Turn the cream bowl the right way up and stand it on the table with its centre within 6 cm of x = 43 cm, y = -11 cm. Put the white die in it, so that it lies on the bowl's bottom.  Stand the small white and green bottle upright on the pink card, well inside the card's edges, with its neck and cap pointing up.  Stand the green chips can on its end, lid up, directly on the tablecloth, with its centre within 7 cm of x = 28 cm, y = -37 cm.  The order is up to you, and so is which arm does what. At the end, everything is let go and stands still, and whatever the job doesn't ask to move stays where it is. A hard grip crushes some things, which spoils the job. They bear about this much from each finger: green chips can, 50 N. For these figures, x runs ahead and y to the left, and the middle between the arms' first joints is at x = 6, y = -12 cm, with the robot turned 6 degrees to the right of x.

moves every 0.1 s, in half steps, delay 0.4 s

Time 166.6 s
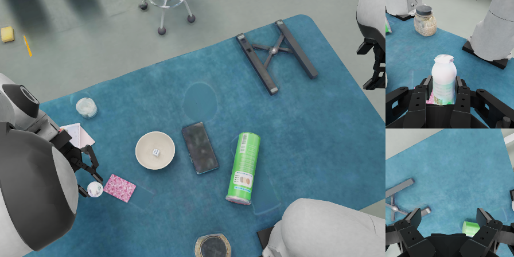C569 R597650339500600500495500400085e562562226 L438696281558557442433493426033e447570253

L534500521493492466490
L528496521498494473490
L525492522503494477490
L525488522505494478490
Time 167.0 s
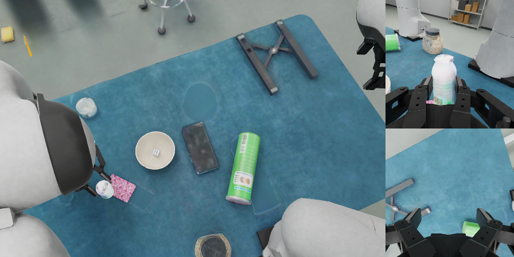C569 R597650339500600500495500400085e562562226 L443697281570536439437493423033e446580266

L524488521507494479490
L524486519506494481490
L525482517506494481490
L525478517506494481490
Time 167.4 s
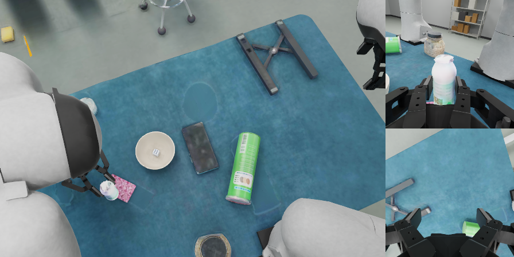C569 R597650339500600500495500400085e562562226 L444702281573529438437493423033e446587273

L525476517506494481490
L523474517508494482490
L523472517508494482490
L523472517507494483490
